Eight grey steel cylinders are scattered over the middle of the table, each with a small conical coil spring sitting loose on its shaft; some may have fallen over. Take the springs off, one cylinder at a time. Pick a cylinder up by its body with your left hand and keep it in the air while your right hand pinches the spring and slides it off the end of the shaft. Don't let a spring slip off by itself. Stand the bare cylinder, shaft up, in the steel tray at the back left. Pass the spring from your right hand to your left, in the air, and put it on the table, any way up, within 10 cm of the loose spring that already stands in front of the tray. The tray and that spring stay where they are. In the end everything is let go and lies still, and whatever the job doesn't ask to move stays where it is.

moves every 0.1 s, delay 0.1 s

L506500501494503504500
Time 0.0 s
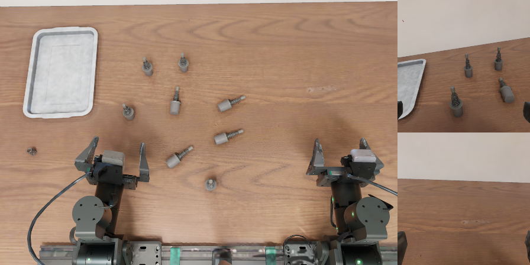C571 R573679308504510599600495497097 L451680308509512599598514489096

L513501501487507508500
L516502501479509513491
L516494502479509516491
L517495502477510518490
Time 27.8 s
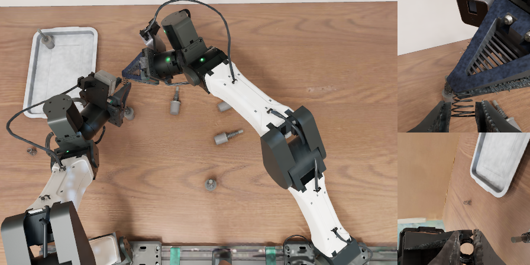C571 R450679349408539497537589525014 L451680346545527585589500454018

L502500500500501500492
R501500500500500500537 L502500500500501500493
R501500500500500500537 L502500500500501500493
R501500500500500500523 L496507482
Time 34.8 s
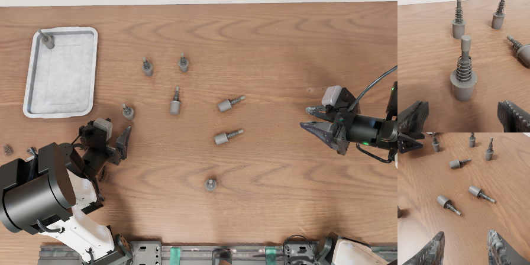C571 R553671318424551540548502588036 L441711330537531587592497462054

L499495502
L499495502
L499495502
L499495502
L499495502
L499496502
L502498513503501502500
L505501523503501503500
L508508526
L509514523499499501500
L508516520
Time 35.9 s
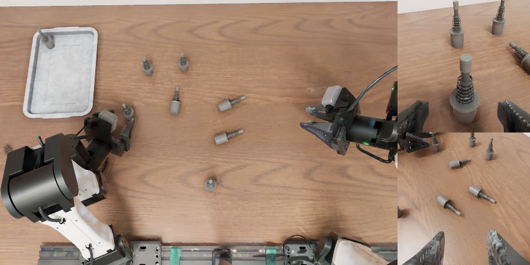C571 R553671318424551540548502588036 L444712337539529587591501459054

L507515519498498500500
L503510512498498500481
L500506506499498500481
R487508505499496496500 L499505501498498500460
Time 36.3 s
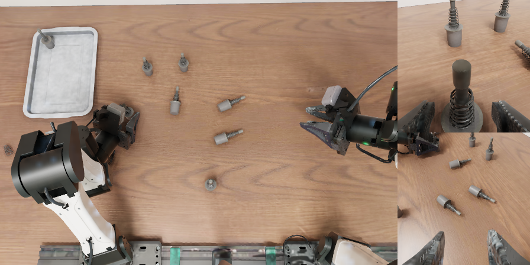C571 R553671318424551540548502588036 L446715342538531587591501459036

R473515511497492492500 L500507499497499499464
R451516515496486491500 L500506499498499499475
R438518516494483491500 L500506499498500499475
R431518515494482492500 L507488493500504498475
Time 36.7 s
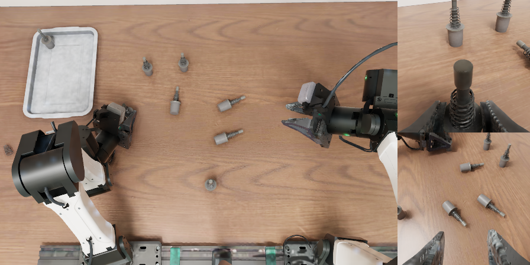C571 R539672320421554528533498594036 L447715342538531587591501459026

R431517516494483492500 L515469488502508497490
R436517514495487494500 L532454481504517498490
R438517512496491496500 L547443478509525501490
R451517506495496498500 L561442480511534502490
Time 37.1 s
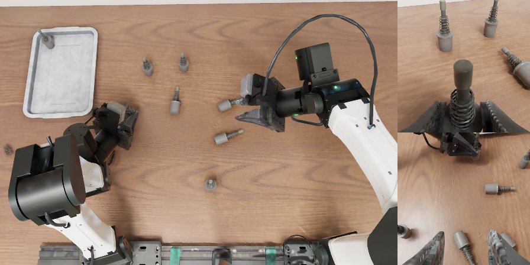C571 R511675324419558506507499600036 L453706338547532582587497451026

R462517503493499499500 L567445480512538503490
R482510502495502499500 L570447479512541502490
R494502503498503499500 L571447477513541501490
R500501505500504499500 L566451474513539500490
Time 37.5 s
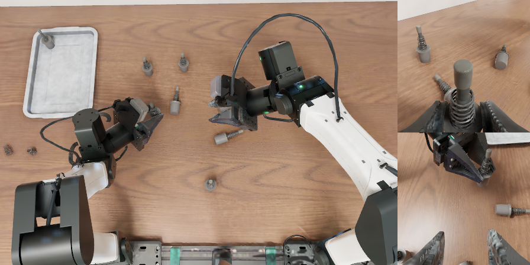C571 R502676323418558501503503600036 L472696332572532562566496425026

R501501505501503499500 L561456474512537499490
R501502504501503498500 L549455477515533498490
R502502503 L541452479518530497490
R502502503 L521478490509514499490
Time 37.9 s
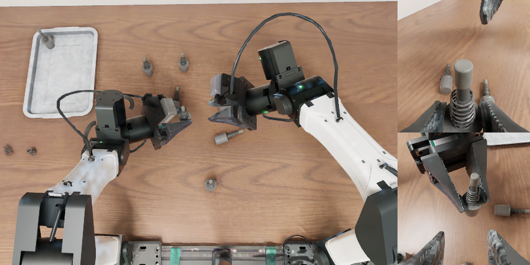C571 R502676323418557502505503600036 L490687325589531534537498407026

R502502503 L505505501498500502490
R502502503 L498512504495496502490
R502502503 L497510503496497502490
R502502503 L499506499
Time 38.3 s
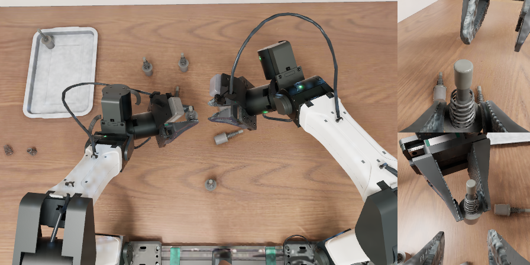C571 R502676323418558502505503600036 L493685325590532531533501406026

R502502503 L500502498
R501501502 L501501498
L501501497
L501501497
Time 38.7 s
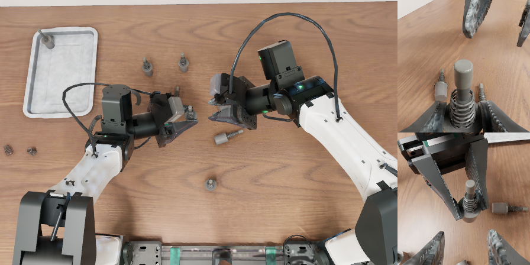C571 R502676324419559504506502600036 L493686326589533532534500406026

L501501497
L501501497
L501501497
L501501497
L501501497
L501501497
R501502500 L501500497
R491510501498499500500 L501500498
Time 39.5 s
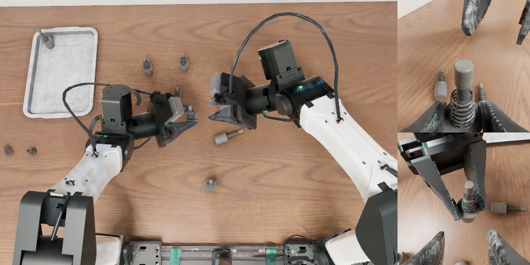C571 R502676324419559504507502600036 L493686326589533532534500406026

R481519503497499499500 L501500498
R476524502495500498500
R476529502493501497500
R478525504494502498500
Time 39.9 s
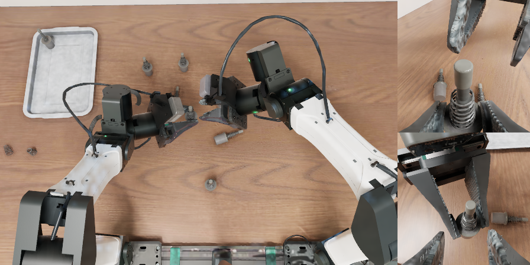C571 R496677324418557504504499600036 L493686325589533532533500406026

R479521505496502498500
R488514503497502498500
R495507503498502499500
R498505503
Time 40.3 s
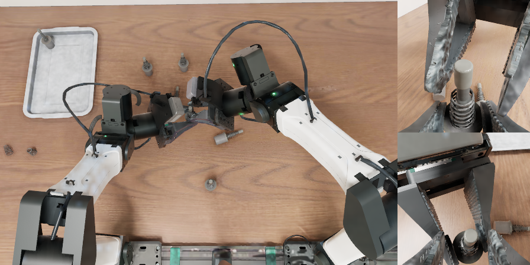C571 R490680325418557504505500600036 L493687325589533531533499406026

R499506502
R500506501
R499506501
R499506501
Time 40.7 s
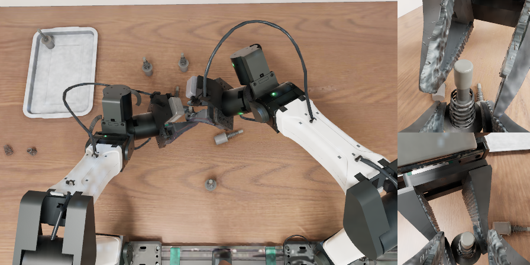C571 R490679325418557505506500600036 L493687325589532531533499406026

R500506501
R500506501
R499506501
R499506501
R499506501
R500506501
R500506501
R500506501
R500514500496500497500
R501522498493500496500
R501513499496500498500
R500503500500500499500
R500503500 L500498501
R500503500 L500498501
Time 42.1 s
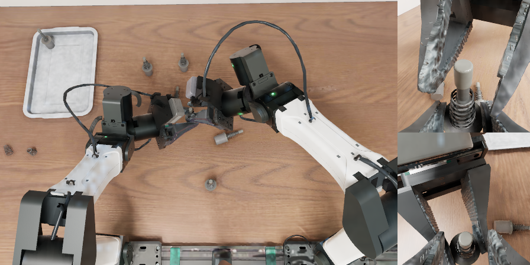C571 R490680325418558504506501600036 L493687325589533531533498406026

R500503500 L500498501
R500503500 L500498501
R500503500 L500498501
R500503500 L500498501
R500503500 L500498501
R500503500 L500498501
R500503500 L500498501
R500503500 L500498501
R500503500 L500498501
R500502500 L500498501
R500502500 L500498501
R500501500500500500487 L500499500
R500499500500500500487 L500500500
R500499500500500500478
R501497500499500501484
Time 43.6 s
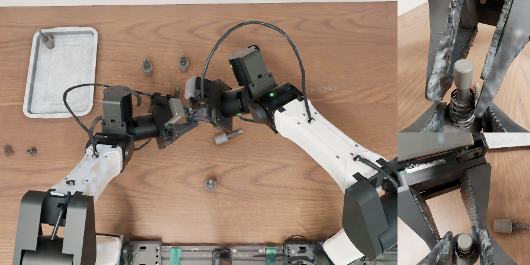C571 R489681325419559505507500600020 L493687325590532530533498405026

R502497500499500501492
R502497500499500501494
R501491500499500501494 L499501501
R502485500499500501494 L499500501501499500490
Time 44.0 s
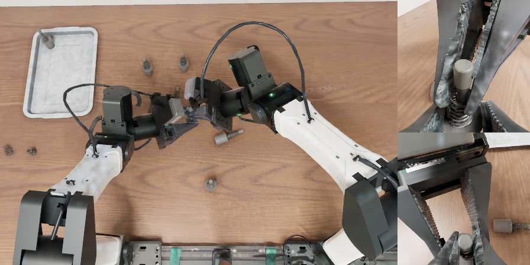C571 R489681325419559505507500600014 L493687325590532530532499405026

R501476501 L499506499500499501490
R500468502 L499512496498499501490
R500461502502499504490 L498516495496499501490
R498454503503499505490 L496518496495498502490
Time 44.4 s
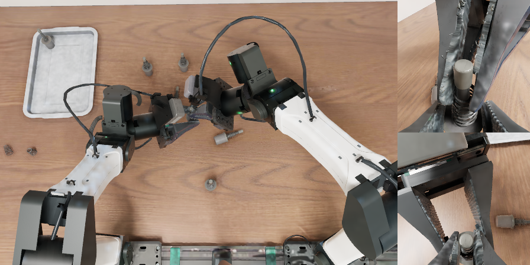C571 R490678324422562504508504600014 L494686324590530530531501405026

R499452502503499505490 L497518497496498502490
R499450502504499506490 L497519497496498502490
R506451504504497508490 L477521511496489503490
R513452505505496509490 L456522526495479505490
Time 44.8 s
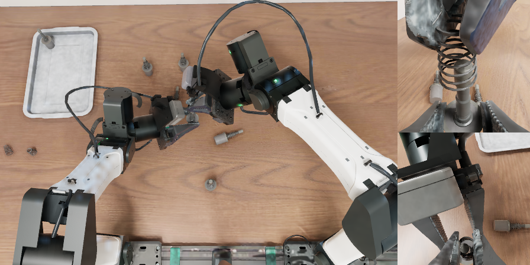C571 R490669324422562503507504600014 L493688324590531531532501405026

R500470506495499510490 L436513543497472504490
R486488508485503510490 L426504553499469503490
R475500510474508509490 L422502554499468502490
R472508514465512509490 L421501553499468502490
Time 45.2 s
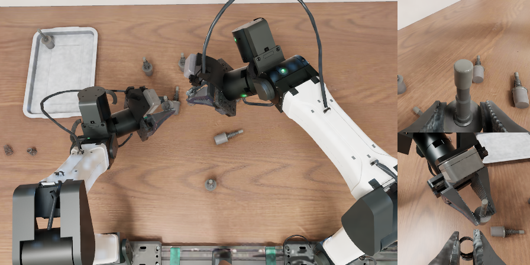C571 R489664327419558502509509599014 L475689336579532552554503416026

R471507514461514509490 L420506549497468501490
R472502514460516509490 L419509547496467500490
R472500514459517509490 L418510547497466499490
R471500513458517509490 L417510547497466498490
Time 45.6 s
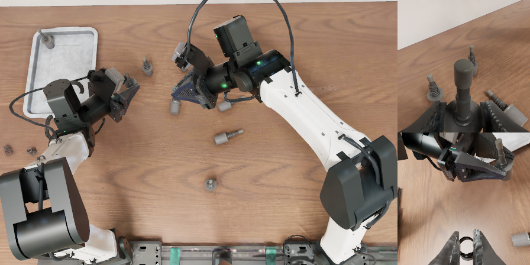C571 R479671334415553496524545586014 L448689354556530577579506439026

R470503514457517509490 L415512546496465498490
R470505515456516508490 L413512545496464498490
R466509517455516507490 L412510544497464498490
R462511519456516507490 L411510544498464498490
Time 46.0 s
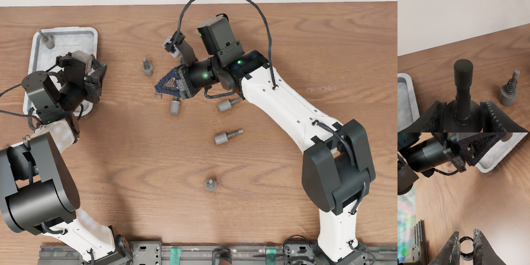C571 R468675340411545494534574559014 L425691368531531590594504466026

R459515523463516505490 L413512543498464498490
R459519527470515502490 L415515542497465498490
R466520524480511500490 L431519546498469498490
R473520521487508499490 L445522551498473498490
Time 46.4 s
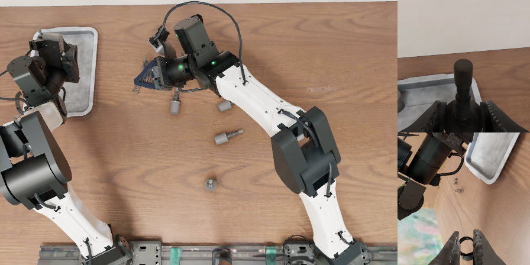C571 R455682346409542494538587532014 L405693382508530595599503490026

R486495514495504502490 L463531550497481498490
R496471509501503504490 L476536549497486499490
R501467506502501505490 L482540535496488500490
R502471504502501504490 L481542521495487501490
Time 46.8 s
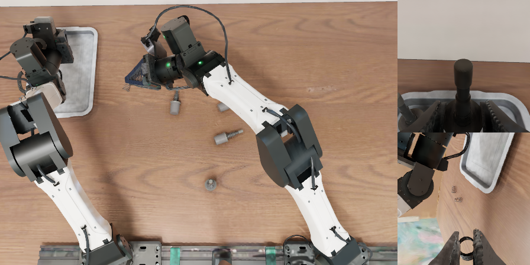C571 R450686349409542496540588524014 L395701398495531595600502505026

R502473504502500504490 L492530509496494499490
R503474503503500504490 L504516505498502497490
R502473504503500504490 L505505504500503497490
R502475503503500504490 L503502504500502498490
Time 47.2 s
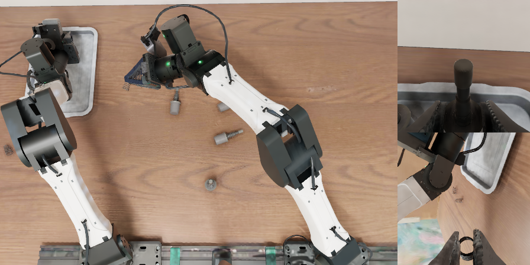C571 R450685349409542496540588524014 L395709402494533594600501506026

R502474504503500504490 L500504503
R502475503503500504490 L498505502
R502474503503500504490 L497505502
R503475503503500504490 L497505502
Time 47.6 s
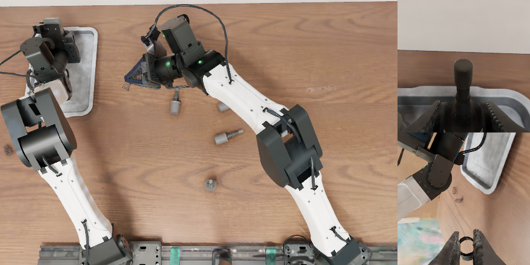C571 R450685349410542496540588524014 L396709402497533594600500503026

R503475503503500504490 L496505502
R502475503503500504490 L496506502
R502475503503500504490 L497506502
R503475503503500504490 L497507501
R503475503503500504490 L497507501
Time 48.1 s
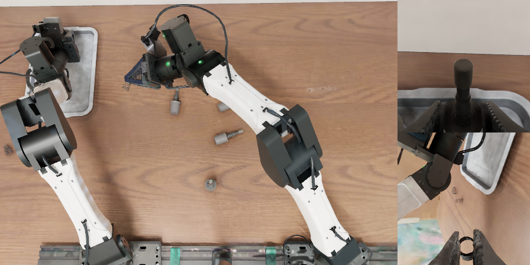C571 R450685349410542496541588524014 L396708402497532595600500503026

R503475503503500504490 L497507501
R502475503503500504490 L497507501
R500500500500500500490 L500500500500500500490
L500500500
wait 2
R501498501
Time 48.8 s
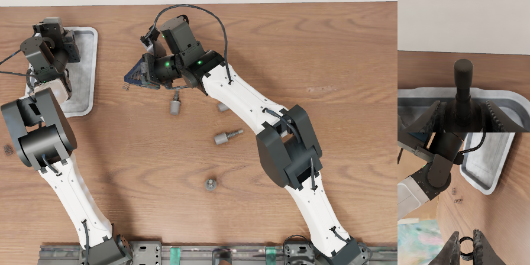C571 R450685349410543497541588524014 L396709402497533594600500503026

R501498501
R509471503502497506490 L493500502500497501490
R516443506503495512490 L487501505500493502490
R507459502503497509490 L492503502500496500490
R501477502503500503490 L500507498498499499490
R498487499 L502508496
R499492501 L502508496
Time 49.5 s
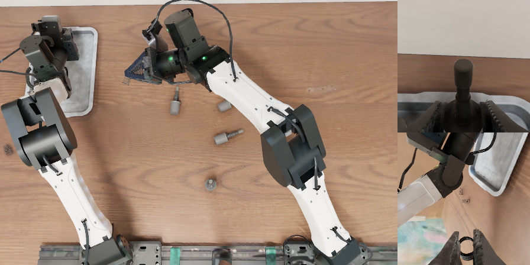C571 R451680350408539496537589525014 L395708403495532595600501505026

R499490501 L501508496
R499490501 L501508496
R499489501 L501508496
R500489501 L502508496
R500489501 L501508496
R499489501 L502508497
R499489501 L502508497
R499489501 L501507496
R500490501 L501507497
R500490501 L502507497
R500490500 L501507497
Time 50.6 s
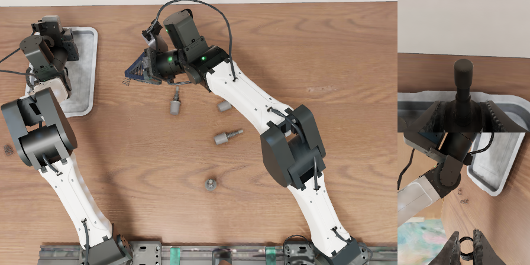C571 R451681350408540496538589525014 L395708403495532595600501505026

R500490501 L501507497
R500490501 L502507497
R499490500 L502507497
R500490500 L502507497
R500490501 L502507497
R500490501 L502507497
R500490501 L501507497
R500490501 L501507497
R500490501 L501505498
R500490500 L501504498
